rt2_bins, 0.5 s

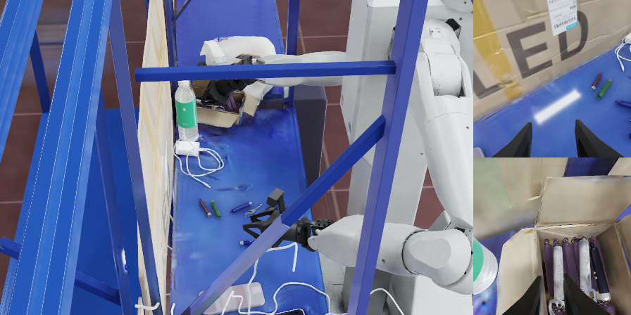R 505 -366 87, 61 -32 -72, -37 -92 10, 19. L 400 225 146, 82 -50 -29, -55 -82 -14, 37. Camera 503 1522 1564, -4 -74 -68, -100 5 0

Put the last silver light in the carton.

0 107 176 135 121 109 137 201 128 128 128 128 128 128 149
